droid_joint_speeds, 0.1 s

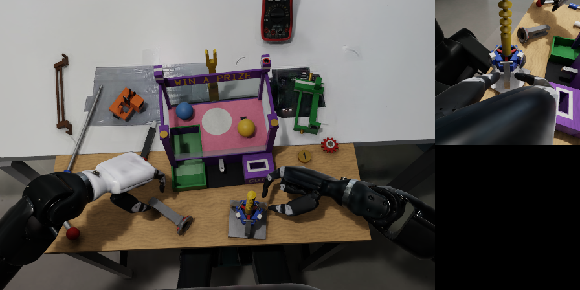R joints -41 -52 53 -9 24 9 13, 366 -91 80, -35 79 -50, 92 40 -1, 20, tips -6 90 168, -6 135 176, -16 97 119, -34 98 119, -51 98 109. L joints -42 46 -31 -18 19 8 -53, 379 134 87, -22 -29 -93, 79 -61 0, 34, tips -14 91 170, -15 149 177, 1 103 122, 22 107 121, 38 110 118. Camera 149 -7 872, 40 1 -92, -3 -100 -3

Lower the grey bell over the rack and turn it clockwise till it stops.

[-0.06, -0.05, -0.06, 0.00, 0.04, 0.01, 0.04, 0.72, 0.000, 0.000, 0.000, 0.000, 0.000, 0.000, 0.000, 0.000, 0.000, 0.000, 0.000, 0.000, 0.000, 0.000, 0.000, 0.00, 0.00, 0.00, 0.00, 0.00, 0.00, 0.00, 0.59, 0.000, 0.000, 0.000, 0.000, 0.000, 0.000, 0.000, 0.000, 0.000, 0.000, 0.000, 0.000, 0.000, 0.000, 0.000]
